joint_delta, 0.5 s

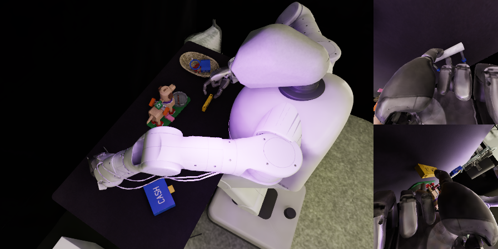R joints 89 -61 -46 93 -69 -32 19, 366 -197 43, -4 64 -76, -100 -8 -1, 41, tips -51 -70 201, -49 -121 201, -25 -77 96, -5 -81 91, 14 -87 80. L joints 106 -30 -86 57 -57 -23 11, 546 426 45, 3 19 -98, 100 -5 2, 15, tips -39 84 193, -40 108 194, -22 72 103, -2 75 100, 16 82 87. Camera 62 534 1045, 27 -43 -86, -85 -53 0

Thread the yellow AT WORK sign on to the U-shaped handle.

R460546507475511466489499m500500500r500500500 L500500500500500500500489
